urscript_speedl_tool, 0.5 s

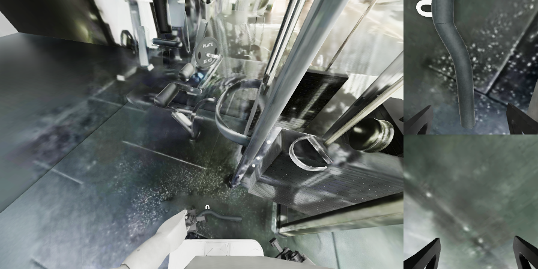R 447 1110 -61, 0 100 1, 87 0 49, 71. L -75 1055 129, 12 99 10, 11 9 -99, 72. Base. Camera 1213, -1 78 63, 100 2 0

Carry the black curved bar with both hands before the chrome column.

speedl(in_tool([0.000, 0.000, 0.000, 0.00, 0.00, 0.00]), a=5) # right
rq_move(51) # right
speedl(in_tool([0.000, 0.000, 0.000, 0.00, 0.00, 0.00]), a=5) # left
rq_move(50) # left
set_base([0.009, 0.046, 0.085])
